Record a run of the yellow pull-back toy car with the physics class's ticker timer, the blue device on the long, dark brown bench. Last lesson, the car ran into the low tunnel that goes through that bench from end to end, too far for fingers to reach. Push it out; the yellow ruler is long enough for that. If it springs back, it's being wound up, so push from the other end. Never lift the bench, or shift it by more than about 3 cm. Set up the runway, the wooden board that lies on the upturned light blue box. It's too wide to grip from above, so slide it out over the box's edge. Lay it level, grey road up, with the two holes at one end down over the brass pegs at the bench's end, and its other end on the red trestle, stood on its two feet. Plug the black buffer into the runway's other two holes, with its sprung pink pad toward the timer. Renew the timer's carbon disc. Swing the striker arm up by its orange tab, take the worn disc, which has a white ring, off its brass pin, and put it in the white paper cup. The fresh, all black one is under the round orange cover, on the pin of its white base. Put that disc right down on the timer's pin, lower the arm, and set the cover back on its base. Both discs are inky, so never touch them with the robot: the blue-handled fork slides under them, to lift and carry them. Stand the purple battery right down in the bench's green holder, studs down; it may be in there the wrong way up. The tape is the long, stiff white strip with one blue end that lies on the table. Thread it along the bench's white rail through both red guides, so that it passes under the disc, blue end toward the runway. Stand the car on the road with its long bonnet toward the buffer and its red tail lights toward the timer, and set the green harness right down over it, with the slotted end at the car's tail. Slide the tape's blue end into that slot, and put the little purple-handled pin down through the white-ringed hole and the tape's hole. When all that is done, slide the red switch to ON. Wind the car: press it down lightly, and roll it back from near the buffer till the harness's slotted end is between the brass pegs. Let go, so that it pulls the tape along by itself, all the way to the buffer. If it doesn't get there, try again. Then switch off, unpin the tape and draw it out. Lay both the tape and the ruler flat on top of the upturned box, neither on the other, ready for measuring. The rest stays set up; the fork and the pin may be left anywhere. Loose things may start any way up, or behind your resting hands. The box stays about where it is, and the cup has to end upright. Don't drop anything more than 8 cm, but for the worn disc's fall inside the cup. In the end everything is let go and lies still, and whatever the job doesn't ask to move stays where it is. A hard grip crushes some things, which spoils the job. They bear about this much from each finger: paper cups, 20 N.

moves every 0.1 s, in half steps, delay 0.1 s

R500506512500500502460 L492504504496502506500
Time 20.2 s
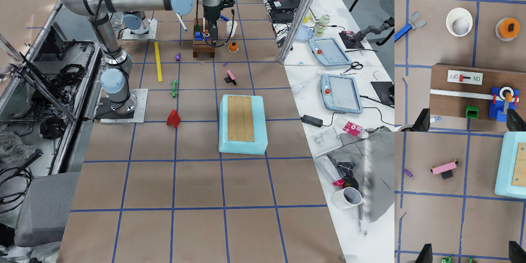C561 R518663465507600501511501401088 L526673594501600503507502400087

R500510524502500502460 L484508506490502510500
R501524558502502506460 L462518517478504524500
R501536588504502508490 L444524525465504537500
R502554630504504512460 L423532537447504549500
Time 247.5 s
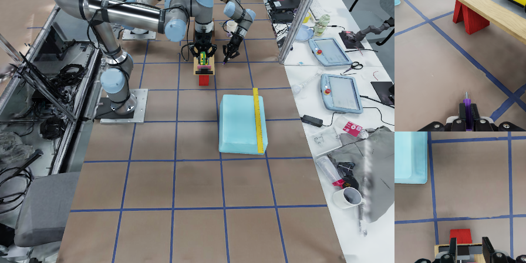C561 R506688457500600496400500502033 L546743520454570446421496562009

L499342540541450543491
L491354538551438553491
L483370536557432559491
L472402526563426563491
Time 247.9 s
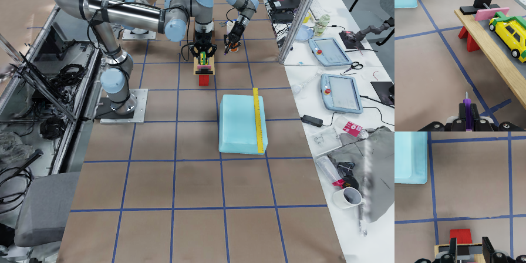C561 R506688457500600496400500502033 L546726524452571448414474543009

L464430519565424563491
L458452511569422565491
L454466505569420563491
L452474501571420563491
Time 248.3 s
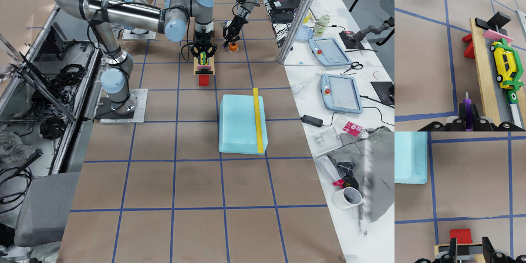C561 R506688457500600496400500502033 L542717527449571451417444505009

L450480499571420563491
L450482499573420561491
L450482499573420559491
L450482499575420559491
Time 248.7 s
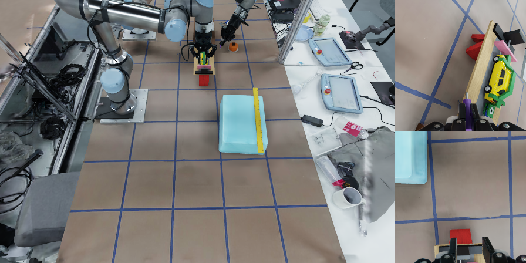C561 R506688457500600496400500502033 L536715527446571455440430461009

L450482499575420557491
L450484499577420557491
L450484497577420555491
L444488495577420553491
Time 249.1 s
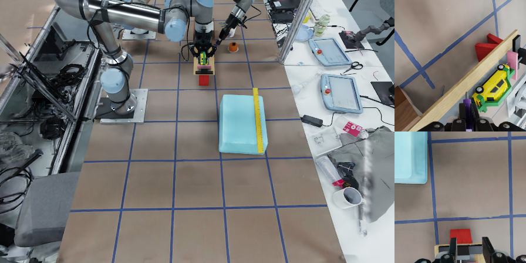C561 R506688457500600496400500502033 L530714526443571459476438426009

L438490491579420553491
L426496487577422551491
L418502481577424549491
L418506479569432541491
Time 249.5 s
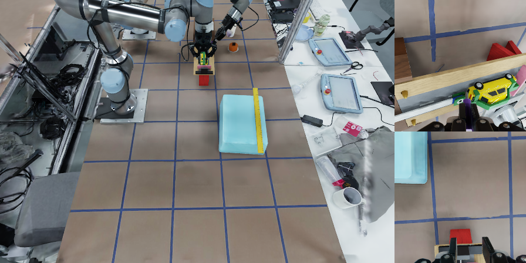C561 R506688457500600496400500502033 L523713525440571463515464408009

L422510479561442535491
L438508483544456525491
L454506489532470518491
L472502492520482510491
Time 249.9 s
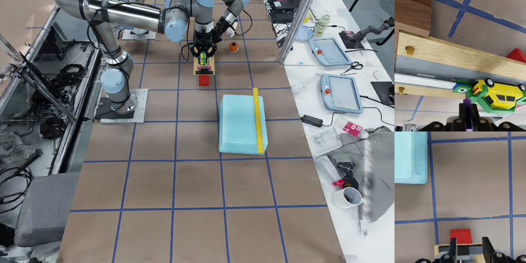C561 R506688457500600496400500502033 L514714523438570465542493410009

L484498496512490506491
L492496498506494502491
L496496500
L498496500
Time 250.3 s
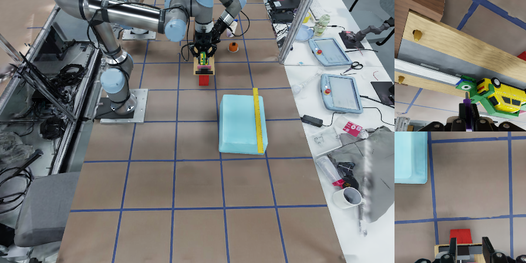C561 R506688457500600496400500502033 L511715522437570466548500412009

L500496500
L500496500
hold
hold
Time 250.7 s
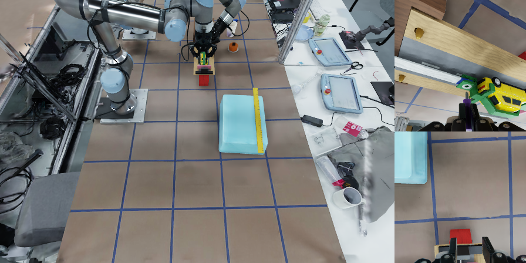C561 R506688457500600496400500502033 L511715522438571466548500412009

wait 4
L500502500
L500504500
L500508500
L500510500
L500512500
L500512498500500502491
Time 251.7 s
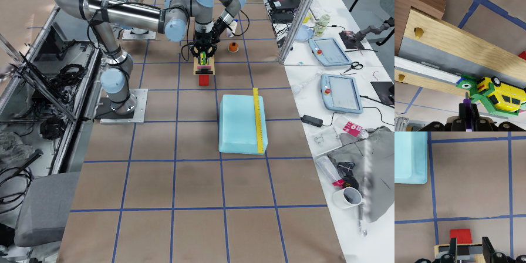C561 R506688457500600496400500502033 L511715522438571466548500412009

L500510498
L500508498
L500506500
hold
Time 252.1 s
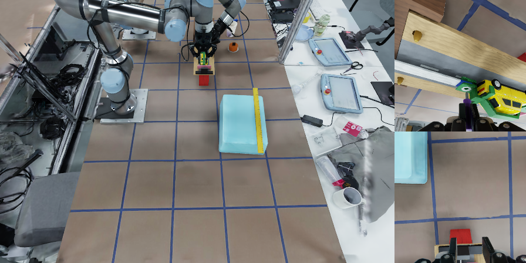C561 R506688457500600496400500502033 L511716522438570466548500412009

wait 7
L500500500
L500504500
L500506500
L500510500
L498512500498502500491
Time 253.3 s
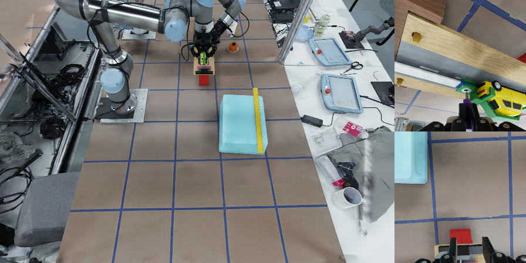C561 R506688457500600496400500502033 L511716522437570466548500412009

L498514500
L498514500
L500514500
L500512500
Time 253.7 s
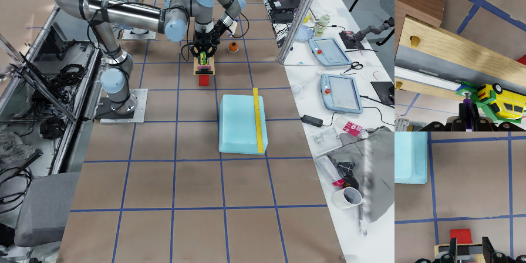C561 R506688457500600496400500502033 L511718522437570466547500412009

L500510500
L500506500
L500504500
hold
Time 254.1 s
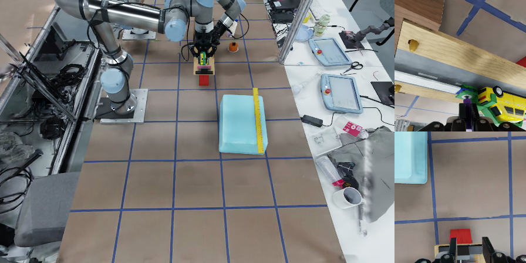C561 R506688457500600496400500502033 L511719522437570466547500412009

hold
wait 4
L500500500500500500517
L500500500500500500517
L500500500500500500517
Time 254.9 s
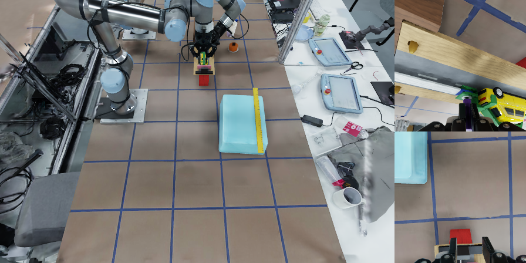C561 R506688457500600496400500502033 L511719522437570466547500412009

L500500500500500500517
L504496502500500500506
L508490504
L520478510
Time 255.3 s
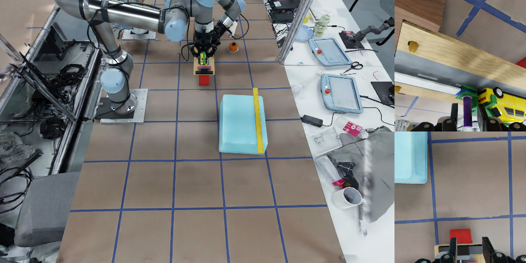C561 R506688457500600496400500502033 L511719522437570466547500412026

L530466516
L538458521
L542452523
L538456521
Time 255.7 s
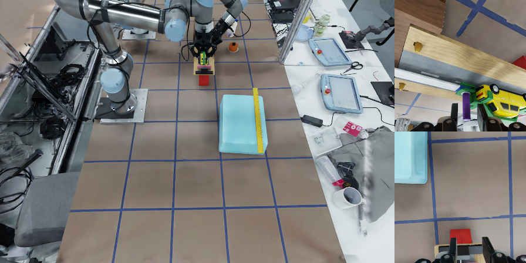C561 R506688457500600496400500502033 L514716523437570466547500412026

L532462518
L522474514
L512484508
L506490506
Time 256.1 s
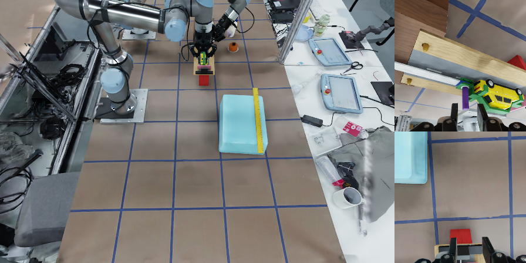C561 R506688457500600496400500502033 L518711526437570466547500412026

L504496502
L502498502
hold
hold
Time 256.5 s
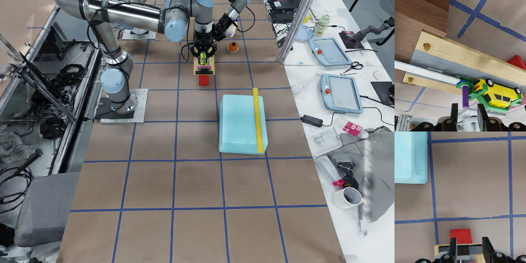C561 R506688457500600496400500502033 L518710526437570466547500412026

hold
R500506512500500500538 L500496514500502494508
R502512524500500500538 L500496526500504488508
R505528556502500500538 L503488562500512474508
R505544584502500500538 L505482594497518462507
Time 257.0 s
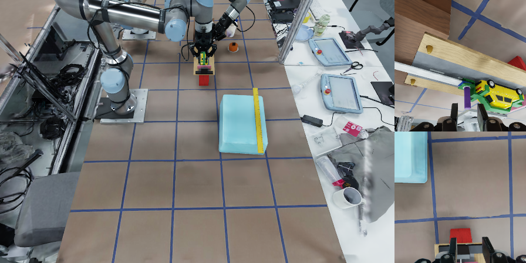C561 R506689458500600496400500502038 L519710528438571466547499412029

R508566624504500500527 L510476638499528446500
R510582656504500498513 L513472672501536434500
R511594678 L517478696507540428500
R511600692504500500500 L519486712511542424500
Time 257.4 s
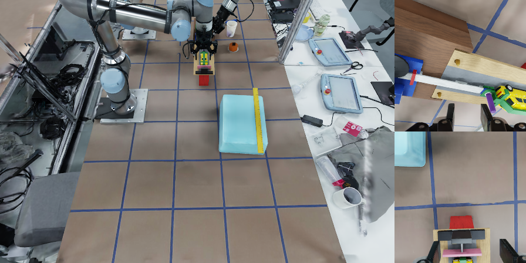C561 R508695471500600497400500502071 L520708542450582472536490407034

R511596684 L519504720517542426500
R509590674504500500500 L521518724521542428500
R508572640 L519528714525538434500
R506558612 L517534704529536440500
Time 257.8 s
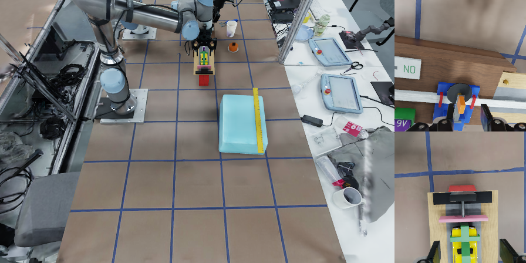C561 R509707492500600498400500502071 L523708568474595483515487402034

R503538574 L515532672527528452500
R503522546 L510526642523522462500
R502512524 L507518598518514474500
R502506512 L503510562512510482500
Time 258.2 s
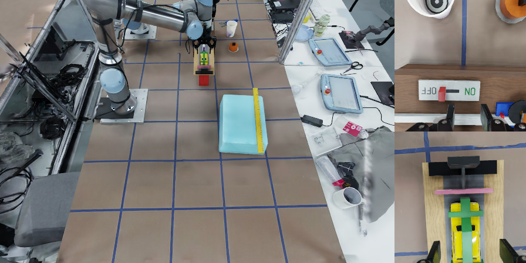C561 R509712503500600499400500502071 L525712590494600496501496400034

R500502506 L501506536506506490500
R500502504 L500502518504504494500
L500500508
hold
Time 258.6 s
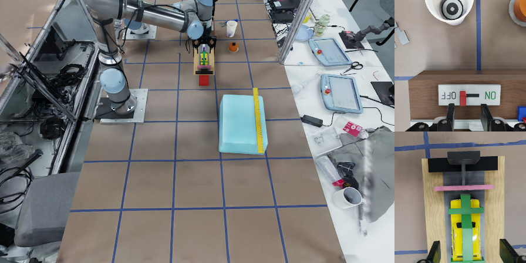C561 R509713504500600499400500502071 L525713595499600500498500400034

hold
hold
hold
hold
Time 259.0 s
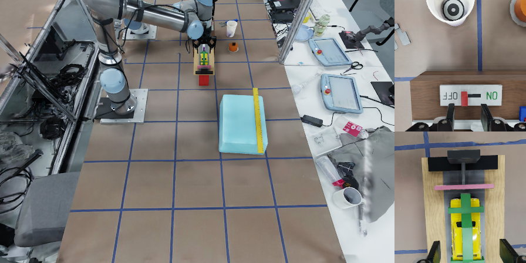C561 R509713504501600499400501502071 L525713596500600500497500400034

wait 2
L500506500
L500512500
L500528498
L500544498
L500558496
L500566496
L500560490
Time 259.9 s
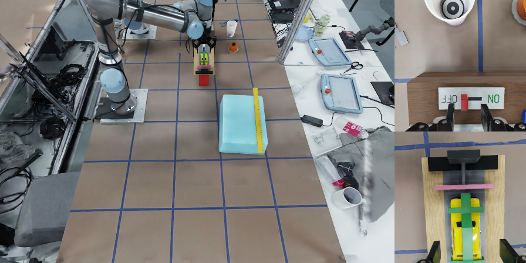C561 R509713504501600499400501502071 L525717596500600500497500400034

L500550486
L500536480
L498524476
L498514474
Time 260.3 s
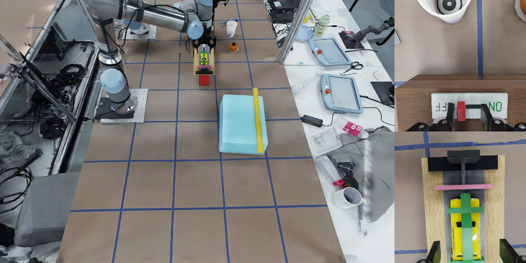C561 R509713504500600499400500502071 L525723594500600500497500400034

L498508472
L498506472
L500504472
L500504476
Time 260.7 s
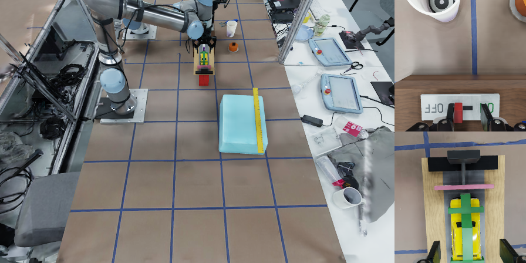C561 R509713504500600499400500502071 L525724591500600500497500400034

L502502478
L502502484
L502502490
L500502494
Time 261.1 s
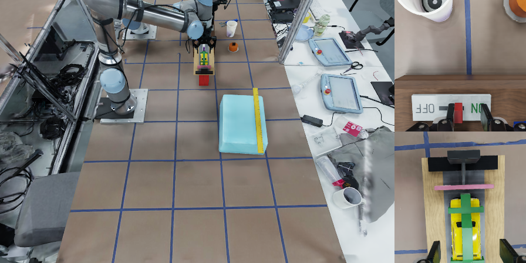C561 R509713504500600499400500502071 L525724589500600500497500400034

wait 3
L500498500
L500496502
L500484506
L500470512
L500454516
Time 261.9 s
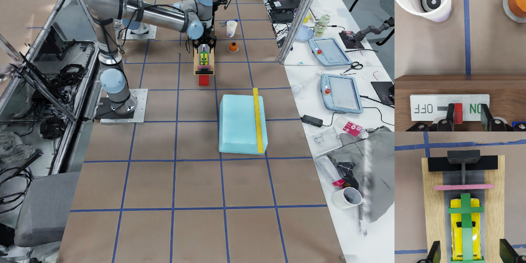C561 R509713504500600499400500502071 L525724588500600500497500400034

L500440522
L500438522
L500442520
L500454516
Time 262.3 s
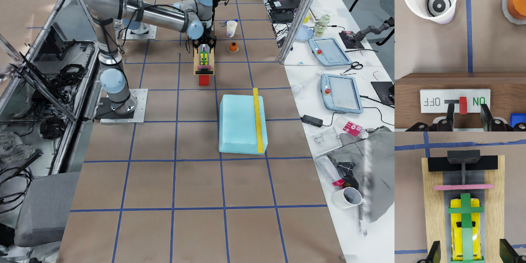C561 R509713504500600499400500502071 L525718590500600500497500400034

L500468512
L500480508
L500488506
L500492506
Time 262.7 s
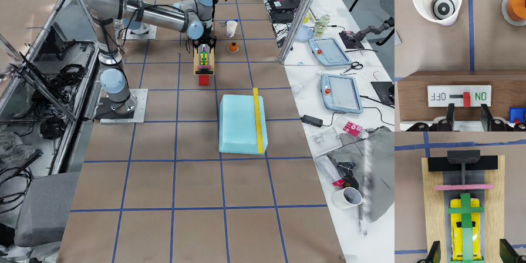C561 R509713504500600499400500502071 L525714591500600500497500400034

L500496504
hold
hold
hold
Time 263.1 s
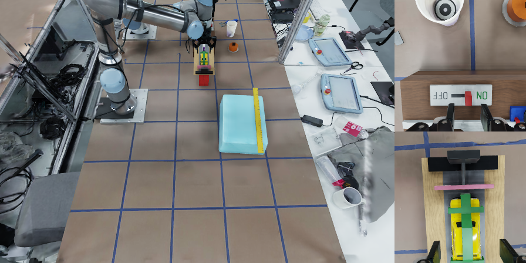C561 R509713504501600499400501502071 L525713592500600500497500400034

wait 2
R500504500
R502510500
R502524500
R502538500502500502500
R502552500
R502562500
R502560502
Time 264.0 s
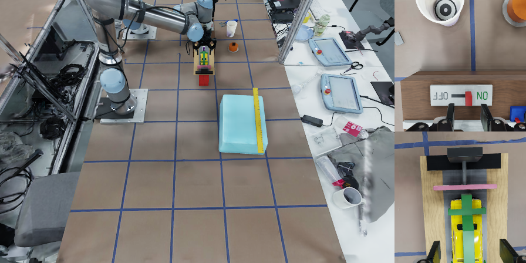C561 R510716504500600500400500502071 L525713592500600500497500400034

R502556502
R500544500
R500534500
R500522500
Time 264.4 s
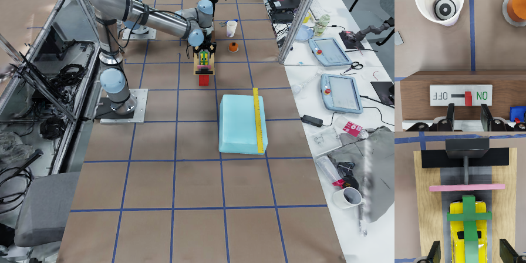C561 R510723504500600500400500502071 L525714592500600500497500400034

R500514500
R500510500500500500460
R500506500500500500460
R500504500500500500460
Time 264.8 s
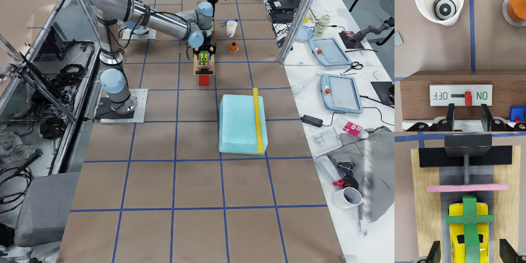C561 R510725504500600500400500502071 L525714592500600500497500400034

hold
R500502500500500500460
R500500500500500500460
R500500500500500500460
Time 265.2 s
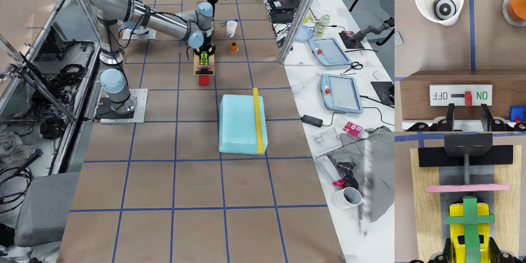C561 R510725504500600500400500502043 L525714592500600500497500400034

R500500500500500500460
R500500500500500500460
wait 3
R500502502
R500502508
R500504514
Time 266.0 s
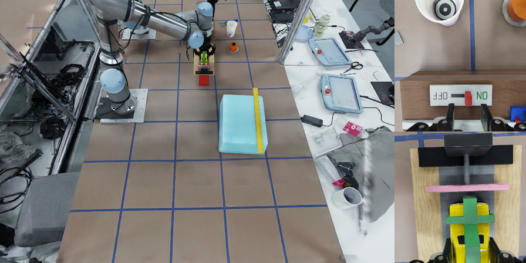C561 R510725504500600500400500502043 L525714592500600500497500400034

R500502526
R501502536
R501502544
R501502550
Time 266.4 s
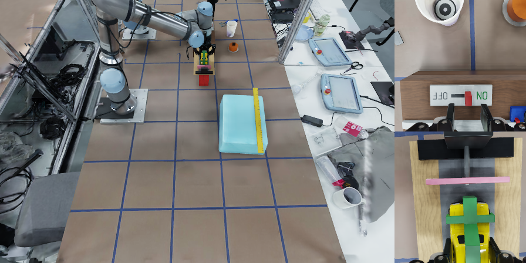C561 R510725507500600500400500502043 L525714592500600500497500400034

R501502554
R501502556
R501502558
R501502558
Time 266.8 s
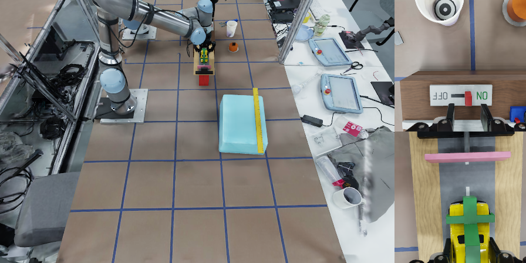C561 R510725513500600500400500502043 L525714592500600500497500400034

R499502558
R499502558
R499502552
R499502548
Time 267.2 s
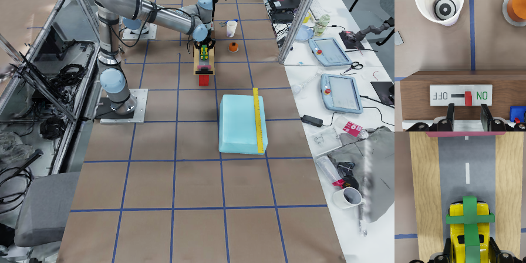C561 R511725520500600500400500502043 L525714592500600500497500400034

R499502536
R498502528
R498502518
R498502510
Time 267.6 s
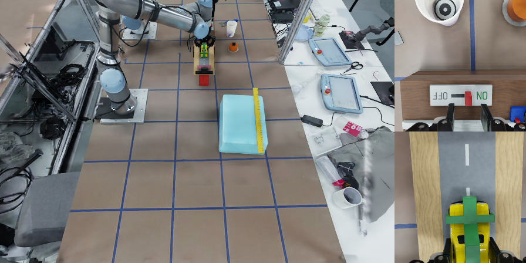C561 R511725525500600500400500502043 L525714592500600500497500400034

R498502506
R498502504
hold
hold
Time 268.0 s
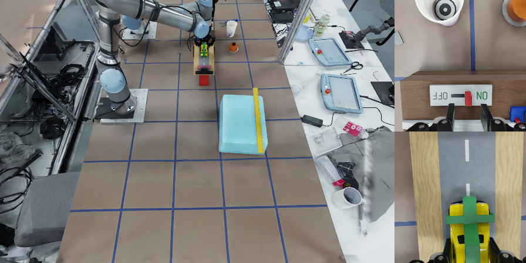C561 R511725526500600500400500502043 L525714592500600500497500400034

hold
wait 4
R498502500500500500529
R498502500500500500529
R498502500500500500529
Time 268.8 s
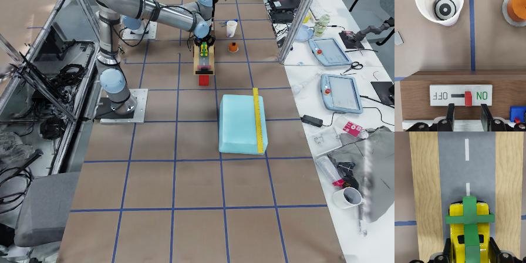C561 R511725526500600500400500502043 L525713592500600500497500400034

R498502500500500500529
R498500500500500502527
R500498500500500500513
R500490500
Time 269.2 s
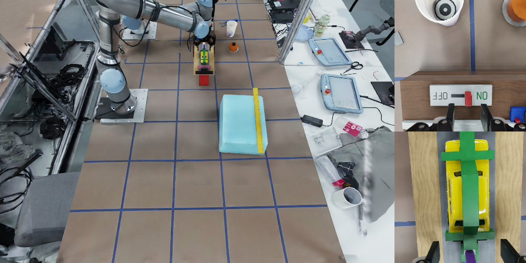C561 R510726526500600500400500502072 L525713592500600500497500400034

R500482500
R500462500
R502442500
R502422500
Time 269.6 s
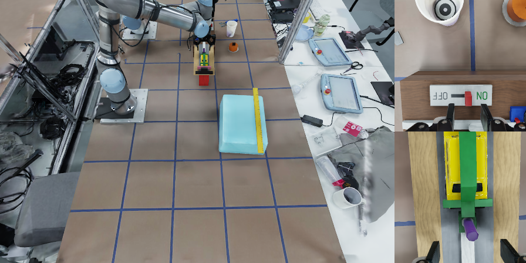C561 R510724526500600500400500502072 L525713592500600500497500400034

R502408500
R500410500
R500418500
R500438502
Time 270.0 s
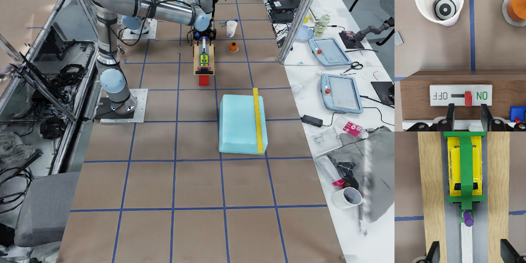C561 R510715526500600500400500502072 L525713592500600500497500400034

R500456502
R500472502
R500482502
R500488500
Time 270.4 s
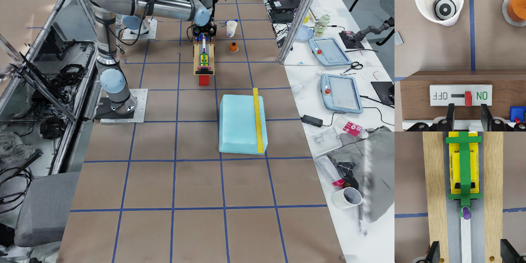C561 R510709526500600500400500502072 L525713592500600500497500400034

R500492500
R500494500
hold
hold
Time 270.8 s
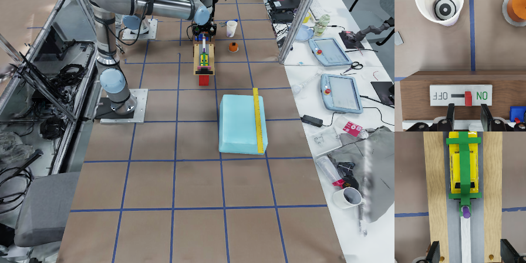C561 R510708526500600500400500502072 L525713592500600500497500400034

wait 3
L500506500
L500512500
L500528500
L500544500
L500556502
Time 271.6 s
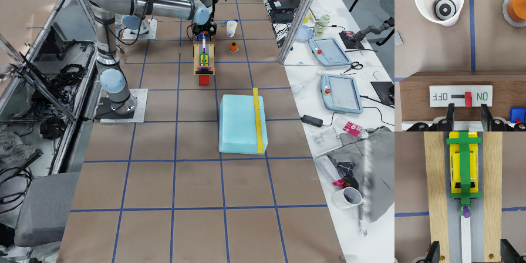C561 R510708526500600500400500502072 L525715592500600500497500400034

L500564504498498500500
L500558510
L500550514
L500534520
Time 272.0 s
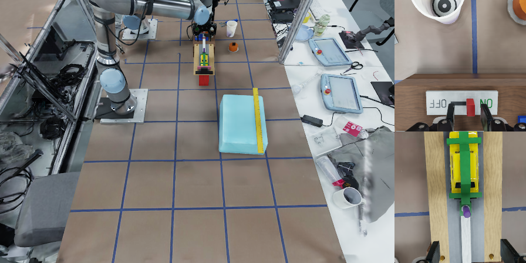C561 R510708526500600500400500502072 L525721592500600500498500400034

L500522524
L498514526
L498508528
L498506528
